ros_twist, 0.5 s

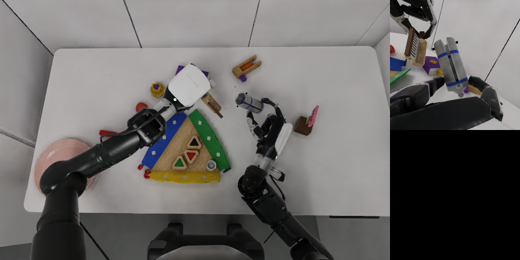R 457 -168 118, 83 54 -10, 54 -77 34, 40, tips -12 123 171, -10 186 169, -14 119 104, -35 126 109, -55 129 107. L 501 -8 145, 42 -14 -90, 50 -79 36, 11, tips 2 134 171, 0 167 168, 10 120 106, 31 124 110, 49 127 105. Camera 150 -7 849, 32 2 -95, -2 -100 -3

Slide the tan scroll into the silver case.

right_twist: {linear: {x: 0.000, y: -0.002, z: 0.002}, angular: {x: 0.01, y: 0.00, z: 0.00}}
right_gripper: {position: 0.000}
right_thumb: {thumb_x: 0.000, thumb_y: 0.000, thumb_z: 0.000}
right_index: {index_x: 0.000, index_y: 0.000, index_z: 0.000}
right_middle: {middle_x: 0.000, middle_y: 0.000, middle_z: 0.000}
right_ring: {ring_x: 0.000, ring_y: 0.000, ring_z: 0.000}
right_little: {little_x: 0.000, little_y: 0.000, little_z: 0.000}
left_twist: {linear: {x: -0.040, y: -0.014, z: 0.132}, angular: {x: -0.07, y: -0.34, z: 0.49}}
left_gripper: {position: 0.000}
left_thumb: {thumb_x: 0.000, thumb_y: 0.000, thumb_z: 0.000}
left_index: {index_x: 0.000, index_y: 0.000, index_z: 0.000}
left_middle: {middle_x: 0.000, middle_y: 0.000, middle_z: 0.000}
left_ring: {ring_x: 0.000, ring_y: 0.000, ring_z: 0.000}
left_little: {little_x: 0.000, little_y: 0.000, little_z: 0.000}
